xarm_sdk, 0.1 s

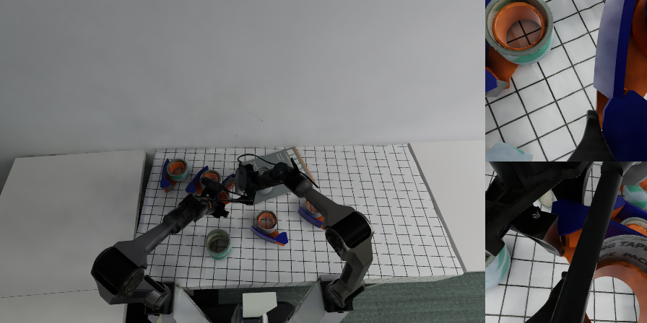R 330 41 185, 13 71 -69, 99 -1 17, 82. L 293 114 135, 42 -21 -88, -47 -88 -1, 42. Camera -95 20 1066, 52 -1 -85, -1 -100 0
right.set_servo_cartesian([330.2, 41.1, 185.2, 166.4, -44.4, 98.9])
right.set_gripper_position(714)
left.set_servo_cartesian([292.7, 114.0, 134.6, -179.3, -28.0, -28.4])
left.set_gripper_position(366)

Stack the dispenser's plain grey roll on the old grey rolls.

right.set_servo_cartesian([345.6, 13.3, 232.6, 168.7, -46.8, 92.9])
right.set_gripper_position(361)
left.set_servo_cartesian([291.9, 117.1, 132.6, -179.1, -27.4, -28.2])
left.set_gripper_position(0)
